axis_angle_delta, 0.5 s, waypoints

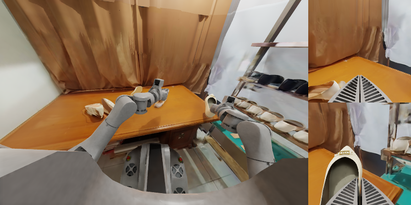R 313 -451 266, 84 -41 -35, -47 -88 -11, 5. L 371 -75 356, 86 -47 -20, -48 -87 -1, 0. Base. Camera -238 26 635, 84 -1 -55, 1 -100 3

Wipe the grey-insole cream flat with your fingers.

right position: -18.6 -12.5 -5.7; rotation: -0.01 0.26 -0.96 27.9; gripper: 0.0
left position: 0.0 0.0 0.0; rotation: -0.52 -0.76 -0.39 0.1
base: 0.0 0.0 0.0
